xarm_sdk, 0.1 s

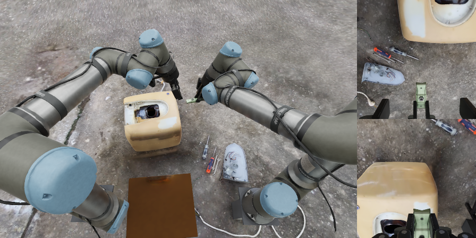R 475 -103 488, -7 32 -94, -98 -22 0, 21. L 454 -5 567, 6 -30 -95, 98 21 0, 87. Camera -109 -5 1257, 51 0 -86, 2 -100 1
right.set_servo_cartesian([474.6, -102.6, 487.8, -179.8, 19.3, -77.4])
right.set_gripper_position(206)
left.set_servo_cartesian([454.2, -5.0, 566.6, -179.9, 18.0, 102.2])
left.set_gripper_position(843)

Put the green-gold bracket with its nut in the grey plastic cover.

right.set_servo_cartesian([474.6, -102.7, 487.6, -179.8, 19.3, -77.4])
right.set_gripper_position(0)
left.set_servo_cartesian([448.2, 21.0, 590.1, -179.8, 18.0, 102.3])
left.set_gripper_position(850)
